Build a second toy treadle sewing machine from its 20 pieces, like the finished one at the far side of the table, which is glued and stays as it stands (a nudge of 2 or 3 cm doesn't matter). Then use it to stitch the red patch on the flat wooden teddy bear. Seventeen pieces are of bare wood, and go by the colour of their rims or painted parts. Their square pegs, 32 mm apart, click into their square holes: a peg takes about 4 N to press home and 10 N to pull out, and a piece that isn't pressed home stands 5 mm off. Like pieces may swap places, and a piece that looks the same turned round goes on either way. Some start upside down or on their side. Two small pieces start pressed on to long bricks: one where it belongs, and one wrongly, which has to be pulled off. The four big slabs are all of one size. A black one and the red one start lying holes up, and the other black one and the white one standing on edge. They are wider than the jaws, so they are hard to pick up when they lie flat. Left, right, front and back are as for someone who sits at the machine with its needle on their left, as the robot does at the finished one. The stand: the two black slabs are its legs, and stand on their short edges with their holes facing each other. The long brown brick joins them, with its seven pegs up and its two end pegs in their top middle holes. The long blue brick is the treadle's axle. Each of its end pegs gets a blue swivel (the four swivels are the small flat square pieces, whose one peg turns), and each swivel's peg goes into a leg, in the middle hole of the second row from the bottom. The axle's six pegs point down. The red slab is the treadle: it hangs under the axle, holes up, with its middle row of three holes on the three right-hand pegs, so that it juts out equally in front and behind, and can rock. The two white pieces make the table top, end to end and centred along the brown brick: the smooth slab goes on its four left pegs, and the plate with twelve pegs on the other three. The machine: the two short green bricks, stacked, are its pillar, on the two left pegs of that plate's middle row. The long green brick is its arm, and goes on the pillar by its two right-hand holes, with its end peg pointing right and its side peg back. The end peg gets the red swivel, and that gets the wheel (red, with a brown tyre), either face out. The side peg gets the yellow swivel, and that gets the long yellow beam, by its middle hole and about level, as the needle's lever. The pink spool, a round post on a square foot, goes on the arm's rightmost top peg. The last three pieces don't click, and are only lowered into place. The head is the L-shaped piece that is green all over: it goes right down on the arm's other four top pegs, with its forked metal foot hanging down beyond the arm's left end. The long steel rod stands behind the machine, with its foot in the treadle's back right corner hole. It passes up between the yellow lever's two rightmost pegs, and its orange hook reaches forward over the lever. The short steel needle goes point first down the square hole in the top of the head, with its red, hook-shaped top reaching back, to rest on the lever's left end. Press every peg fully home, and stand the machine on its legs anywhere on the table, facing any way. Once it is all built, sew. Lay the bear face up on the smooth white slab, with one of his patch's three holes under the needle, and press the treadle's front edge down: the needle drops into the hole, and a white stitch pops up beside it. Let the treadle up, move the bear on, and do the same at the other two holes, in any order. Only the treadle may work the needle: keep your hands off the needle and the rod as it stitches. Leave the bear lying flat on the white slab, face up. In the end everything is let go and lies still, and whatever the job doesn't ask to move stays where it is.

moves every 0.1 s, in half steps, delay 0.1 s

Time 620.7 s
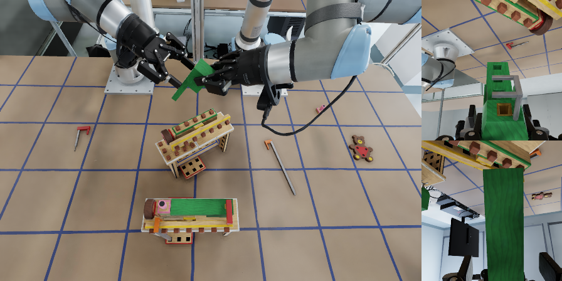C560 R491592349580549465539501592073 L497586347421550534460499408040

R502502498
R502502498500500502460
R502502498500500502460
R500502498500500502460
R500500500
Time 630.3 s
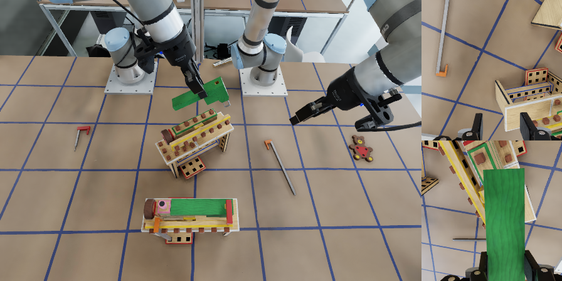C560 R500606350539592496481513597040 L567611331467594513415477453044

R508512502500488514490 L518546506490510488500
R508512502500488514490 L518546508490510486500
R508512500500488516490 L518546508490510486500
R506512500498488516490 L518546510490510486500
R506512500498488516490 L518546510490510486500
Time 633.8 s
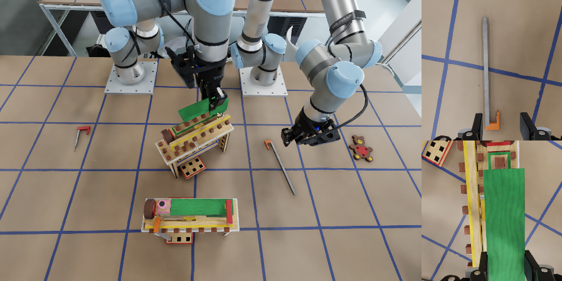C560 R504620351499600499448500585040 L582656338500600499403500476044

L512546500
L512546500
L512546502
L512548502
L512550502
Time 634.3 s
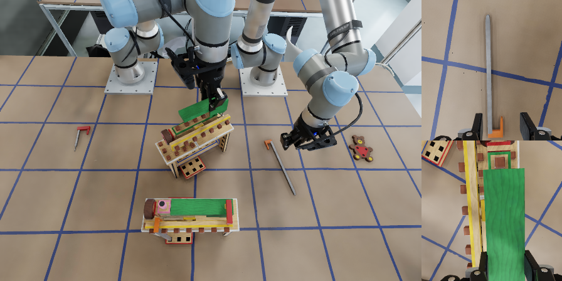C560 R504621351499600499448500585040 L584664338500600499403500476044

L512550502
L512552500
L512550500
L512548500
L510544502
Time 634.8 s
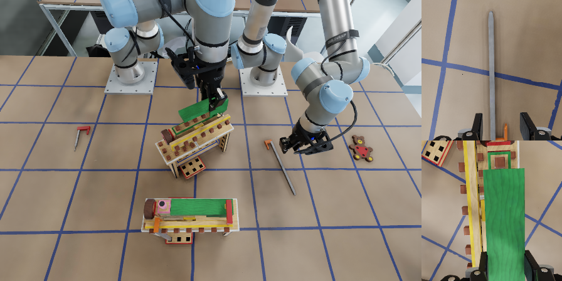C560 R504621351499600499448500585040 L586671338500600499403500476044

L508542502
L506538502
L506536502
L504532502
L504530502
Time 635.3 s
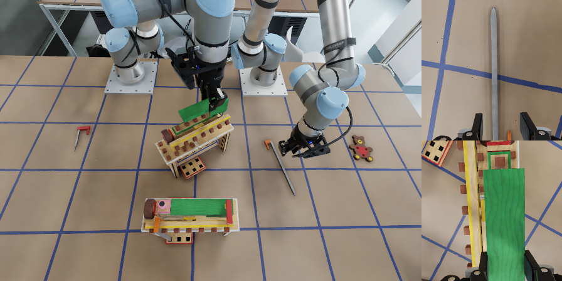C560 R504621351499600499448500585040 L587676338500600499403500476044

L504526502
L504524502
L504522502
L504520502
L504518502
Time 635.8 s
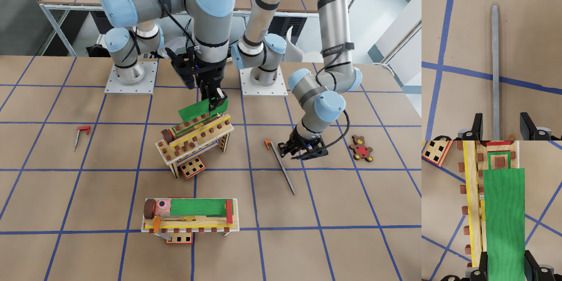C560 R504621351499600499448500585040 L587680338500600499403500476044

L502518500
L502516500
L502514500
L502514502
L502512502
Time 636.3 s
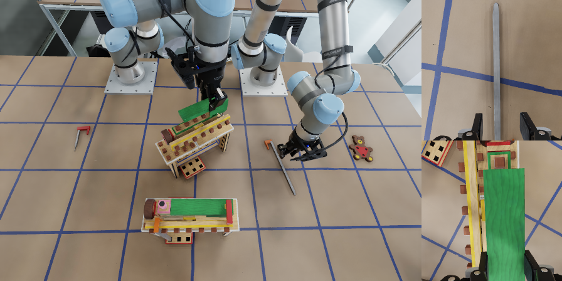C560 R504621351499600499448500585040 L587682338500600499403500476044

L502512502
L502512502
L502512502
L502510502
L502510502
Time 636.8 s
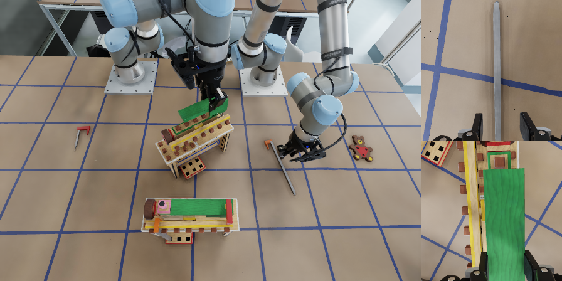C560 R504621351499600499448500585040 L587683338500600499403500476044

L502510502
L502510502
L502512502
L502510502
L502508502
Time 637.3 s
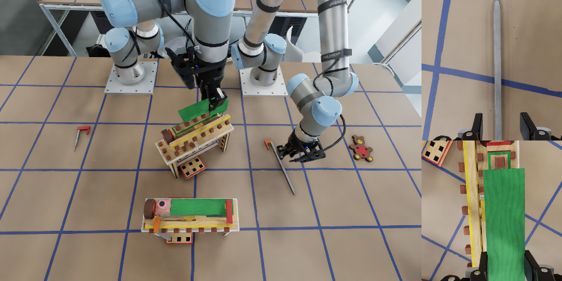C560 R504621351499600499448500585040 L587684338500600499403500476044

L502506502
L502504502
hold
hold
hold
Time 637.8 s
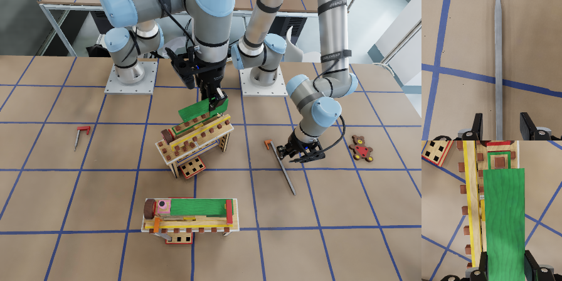C560 R504621351499600499448500585040 L588685338500600500403500476044

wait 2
R500502500
R500504502
R500506502
R500508502
R500508502
R500508502
R500508502
R500510502
R500510502
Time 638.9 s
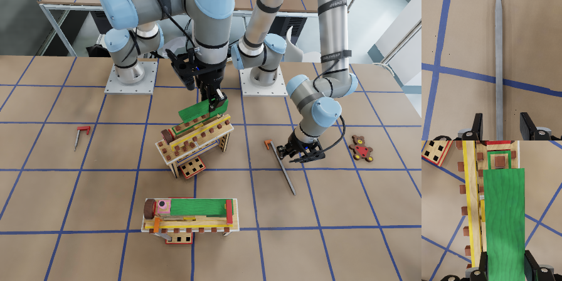C560 R504622351499600499448500585040 L588685338500600500403500476044

R500508502
R500506502
R500506502
R500506500
R500506500
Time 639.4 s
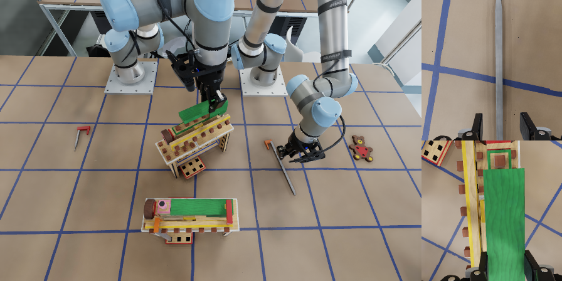C560 R504623351499600499448500585040 L588685338500600500403500476044

R500506500
R500506500
R500506500
R500506500
R500506500
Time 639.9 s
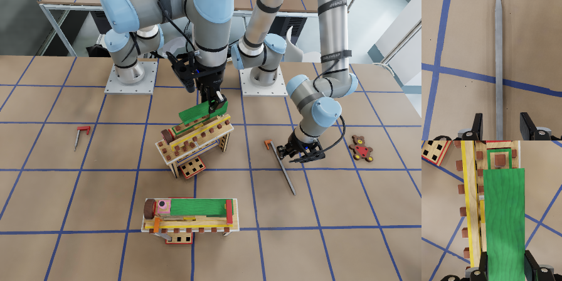C560 R504624351499600499448500585040 L588685338500600500403500476044

R500506500
R500508500
R500508500
R500510500
R500510500
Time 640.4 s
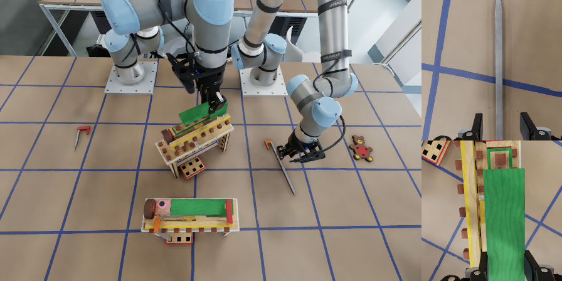C560 R504625351499600499448500585040 L588685338500600500403500476044

R500508500
R500508500
R500508500
R500508500
R500508500
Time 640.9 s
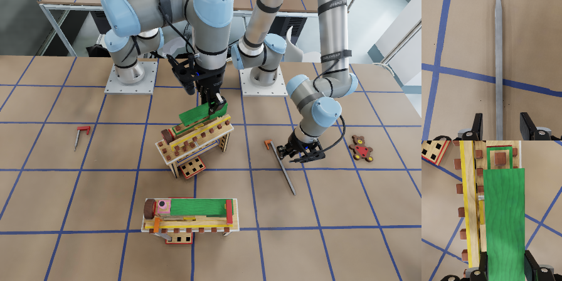C560 R504626351499600499448500585040 L588685338500600500403500476044

R500508500
R500510500
R500508500
R500508500
R500508500
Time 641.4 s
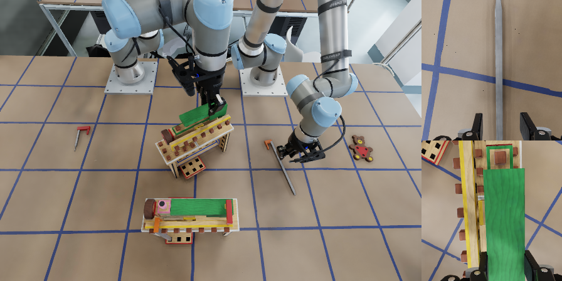C560 R504627351499600499448500585040 L588685338500600500403500476044

R500508500
R500510500
R500510500
R500510500
R500508500
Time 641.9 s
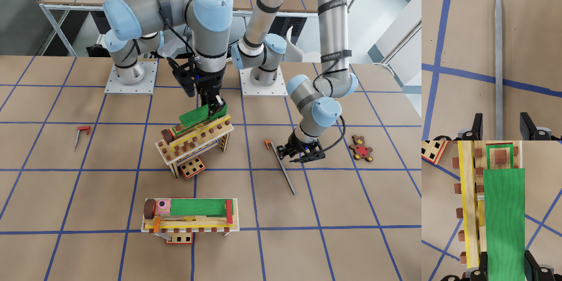C560 R504628351499600499448500585040 L588685338500600500403500476044

R500508500
R500508500
R500510500
R500510500
R500510500
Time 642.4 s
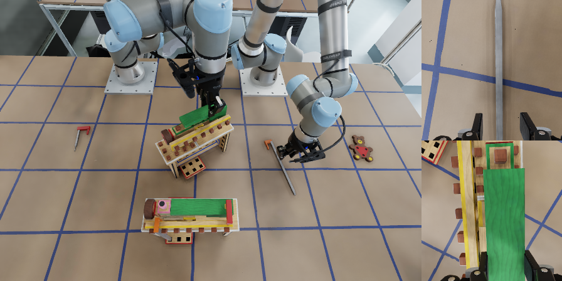C560 R504629351499600499448500585040 L588685338500600500403500476044

R500512500
R500510500
R500510500
R500510498
R500510498
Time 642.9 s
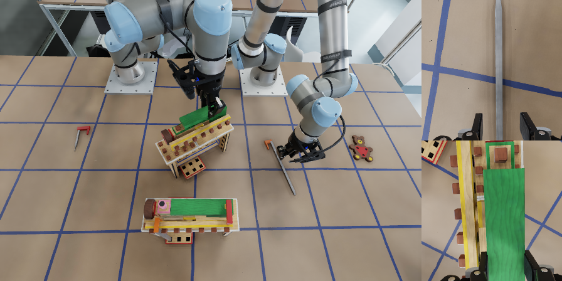C560 R504630351499600499448501585040 L588685338500600500403500476044

R500500500
R500500500
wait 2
R500494500
R500490498
R500490498
R500492498
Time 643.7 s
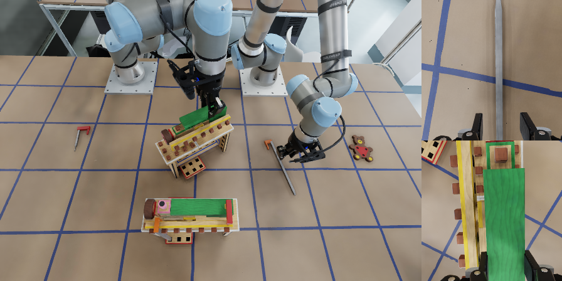C560 R504629351499600499448500585040 L588685338500600500403500476044

R500496498
hold
hold
hold
hold
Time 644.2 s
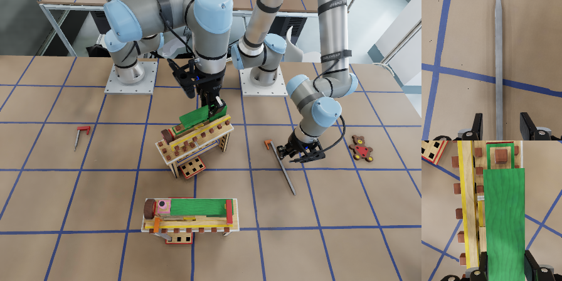C560 R504629351499600499448500585040 L588685338500600500403500476044

R500496500
R500490500
R500490500
R500492500
R500496500
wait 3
R500494500
R500490500
R500490500
R500492500
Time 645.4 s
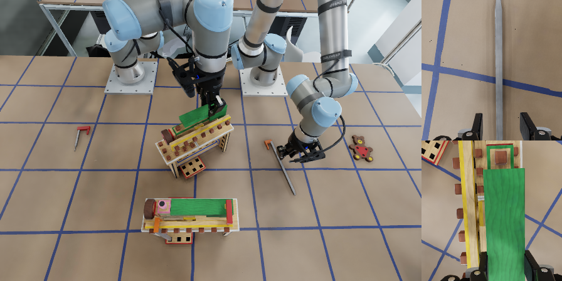C560 R504627351499600499448500585040 L588685338500600500403500476044

R500494500
hold
hold
hold
hold
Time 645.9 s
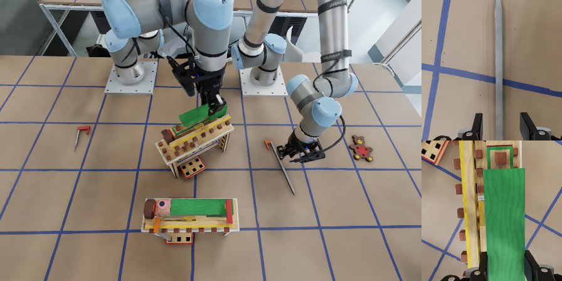C560 R504626351499600499448500585040 L588685338500600500403500476044

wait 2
R500494500
R500486500
R500480500
R500474500
R500480500
R500486500
R500492500
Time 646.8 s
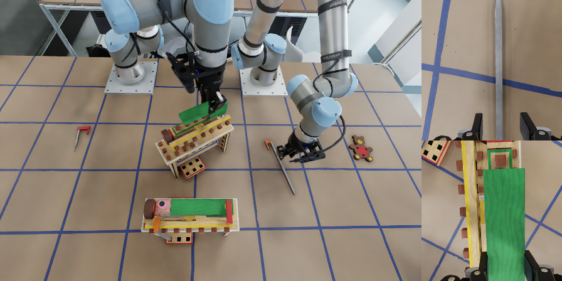C560 R504623351499600499448500585040 L588685338500600500403500476044

R500496500
hold
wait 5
R500502502502500498490
R500504502
R500506502
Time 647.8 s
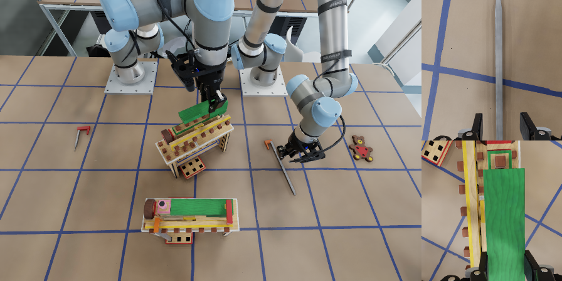C560 R504623351500600500448500585040 L588685338500600500403500476044

R500504500
R500504500
R500504500
hold
R500504500
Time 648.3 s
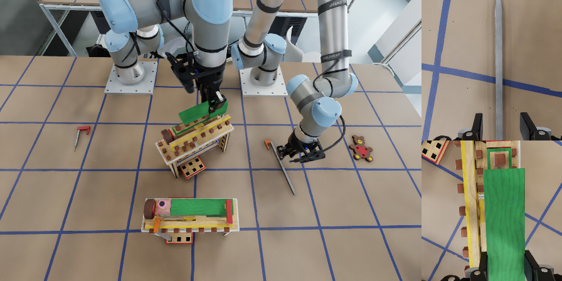C560 R504624351500600500448500585040 L588685338500600500403500476044

R500504500
R500504500
R500506500
R500506500
R500506500
